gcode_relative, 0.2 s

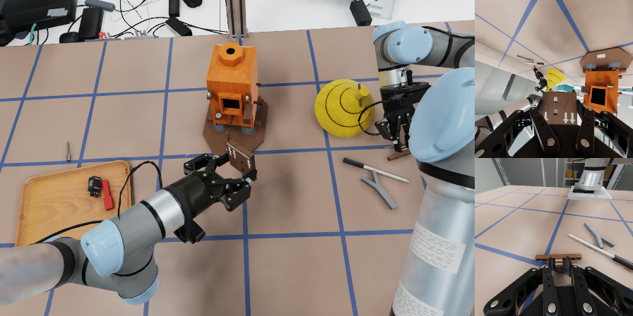R 545 -454 16, -74 -22 -64, -28 96 0, 32. L 424 -3 211, 60 -71 -37, 69 69 -22, 72. Camera 166 -19 798, 42 4 -91, -3 -100 -5

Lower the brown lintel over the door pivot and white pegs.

T1 G91 G1 X0.5 Y0.5 Z0.2 A-0.1 B0.3 C0.0 S0.0
T2 G91 G1 X0.0 Y0.0 Z0.0 A0.0 B0.0 C0.0 S31.9
